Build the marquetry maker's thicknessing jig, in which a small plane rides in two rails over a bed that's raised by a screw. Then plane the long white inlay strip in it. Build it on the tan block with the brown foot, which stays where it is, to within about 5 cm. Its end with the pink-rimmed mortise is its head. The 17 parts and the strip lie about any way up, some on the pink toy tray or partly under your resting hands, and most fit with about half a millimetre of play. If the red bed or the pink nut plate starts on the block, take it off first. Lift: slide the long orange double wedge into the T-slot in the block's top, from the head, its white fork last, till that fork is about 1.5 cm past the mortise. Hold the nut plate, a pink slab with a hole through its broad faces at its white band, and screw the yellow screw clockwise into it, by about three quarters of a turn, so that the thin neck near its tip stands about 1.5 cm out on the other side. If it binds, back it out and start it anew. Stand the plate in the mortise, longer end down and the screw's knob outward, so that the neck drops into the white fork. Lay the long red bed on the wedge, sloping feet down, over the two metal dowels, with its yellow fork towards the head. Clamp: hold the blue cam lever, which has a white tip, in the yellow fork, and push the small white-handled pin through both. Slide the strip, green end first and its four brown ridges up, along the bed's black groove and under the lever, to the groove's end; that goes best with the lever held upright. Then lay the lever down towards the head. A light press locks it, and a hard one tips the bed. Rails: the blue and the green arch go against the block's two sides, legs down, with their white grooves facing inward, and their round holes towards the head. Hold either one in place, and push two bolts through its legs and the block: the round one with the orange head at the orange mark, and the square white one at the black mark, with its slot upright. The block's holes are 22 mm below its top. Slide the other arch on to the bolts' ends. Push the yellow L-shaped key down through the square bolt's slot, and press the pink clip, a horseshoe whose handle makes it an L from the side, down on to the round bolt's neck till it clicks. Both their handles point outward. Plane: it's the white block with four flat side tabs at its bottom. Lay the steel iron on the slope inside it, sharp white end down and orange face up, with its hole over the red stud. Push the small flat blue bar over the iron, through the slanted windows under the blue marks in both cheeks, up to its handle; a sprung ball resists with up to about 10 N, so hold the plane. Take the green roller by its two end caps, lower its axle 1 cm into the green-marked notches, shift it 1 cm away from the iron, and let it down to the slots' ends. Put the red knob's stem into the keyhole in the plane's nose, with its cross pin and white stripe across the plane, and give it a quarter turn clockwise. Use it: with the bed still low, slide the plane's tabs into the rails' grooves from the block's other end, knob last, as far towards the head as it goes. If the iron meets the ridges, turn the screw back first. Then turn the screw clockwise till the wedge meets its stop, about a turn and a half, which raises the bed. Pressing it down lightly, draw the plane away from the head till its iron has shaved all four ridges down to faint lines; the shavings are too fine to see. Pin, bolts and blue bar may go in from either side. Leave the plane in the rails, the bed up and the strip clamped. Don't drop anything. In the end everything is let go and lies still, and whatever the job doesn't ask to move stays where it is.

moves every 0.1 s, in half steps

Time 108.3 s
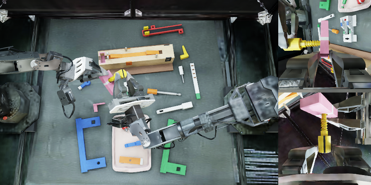C575 R484677315460511591576560526025 L472691317579561500561421500016

R502500501
R502502504
R503500499
R503500495
R504500498
R504500498
R504498498
R504498498
R504498498
R504498498
R504498498
R504498498
R504498498
R504498498
R504498498
R504498498
R504498498
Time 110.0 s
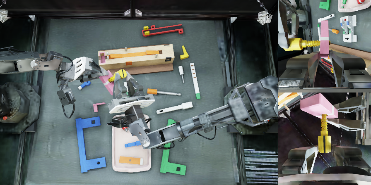C575 R484677315461510591576559526025 L472691317579561500561421500016

R502500497
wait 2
R501502498
R503504499
R500504500
R498504499502500501490
R497506498
R494504494
R496504495501500503490
